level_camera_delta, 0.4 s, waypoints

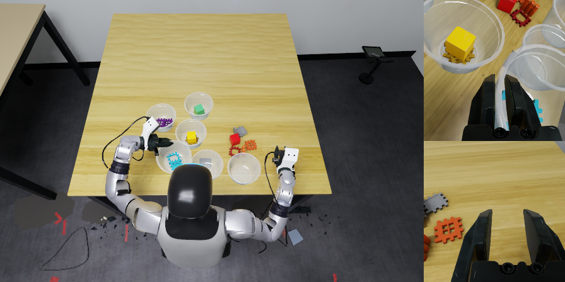R 303 896 436, 10 27 96, 99 1 -10, 29. L -159 875 450, 80 53 29, 49 -28 -83, 9. Camera 1028, 1 89 46, 100 -1 0

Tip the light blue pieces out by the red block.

R500500500500500500501 L567435562532496527495
